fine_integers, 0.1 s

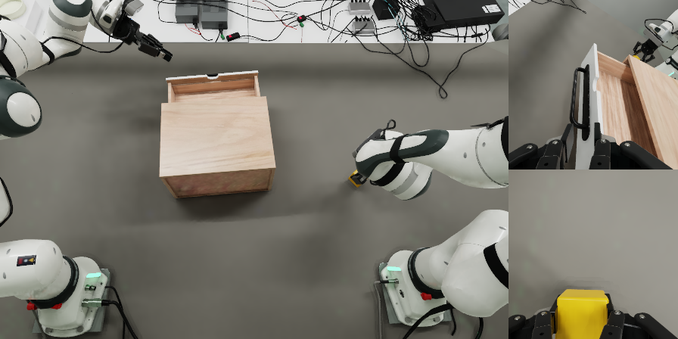R 329 -397 59, 17 19 -97, 67 -74 -3, 48. L 694 258 239, -26 -81 -52, -85 -6 52, 27. Camera -67 -1 1031, 39 -3 -92, -2 -100 2
32931,-39667,5872,-28061,-10770,-3485,4836,69431,25771,23923,17503,-12308,3589,2674

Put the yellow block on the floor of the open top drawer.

35065,-36810,15488,-28760,-9474,-3781,869,69431,25771,23923,17503,-12308,3589,2622
